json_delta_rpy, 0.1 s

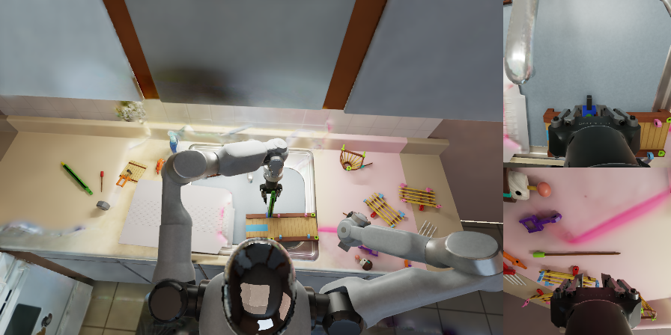R 400 -425 71, 53 -38 -76, 56 83 -4, 35. L 442 -41 65, -20 -1 -98, 10 -99 -2, 29. Camera -95 11 1228, 52 3 -85, 6 -100 1

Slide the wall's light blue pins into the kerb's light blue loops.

{"right": {"position": {"x": 0.9, "y": -5.3, "z": -1.4}, "rotation": {"roll": 0.3, "pitch": -0.4, "yaw": -1.7}, "grip": 0.34}, "left": {"grip": 0.29}}
